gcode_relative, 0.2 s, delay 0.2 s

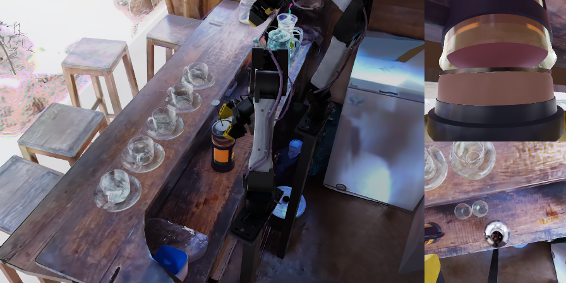R 274 -282 449, 45 1 -89, 0 -100 -1, 94. L 241 11 191, 55 47 -69, -64 77 1, 85. Camera -227 858 1080, 37 -60 -71, -85 -52 0

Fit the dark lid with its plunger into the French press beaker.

T2 G91 G1 X-0.9 Y0.9 Z-3.3 A1.4 B-1.3 C0.0 S73.5
